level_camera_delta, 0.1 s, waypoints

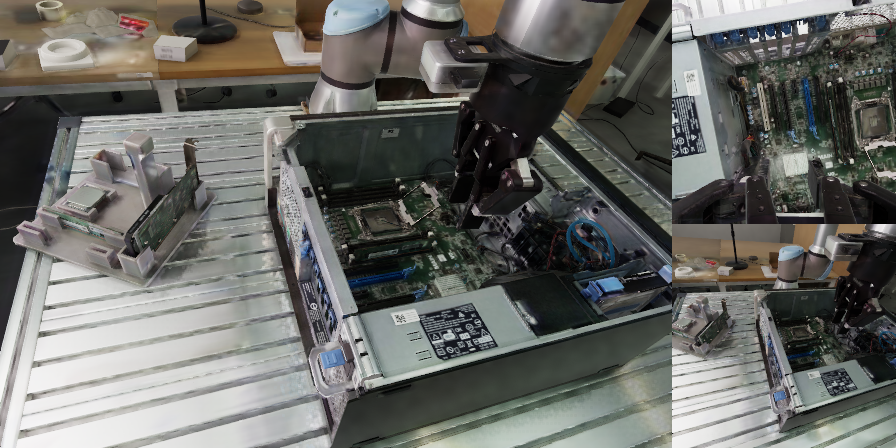R 173 282 314, 0 100 0, -11 0 99, 34. Camera 506, 8 72 69, 99 -12 0

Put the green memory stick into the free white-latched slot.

R458499509499500500499
